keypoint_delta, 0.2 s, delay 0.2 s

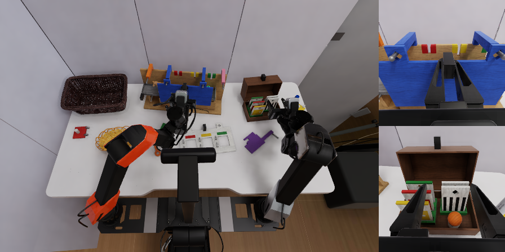R 391 732 552, -13 13 98, 99 2 13, 63. L -18 654 559, 10 -8 99, 100 0 -10, 14. Camera 855, 0 87 50, 100 0 0

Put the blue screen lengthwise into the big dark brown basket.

R500500500505500501496500500 L500496498485497502513497499
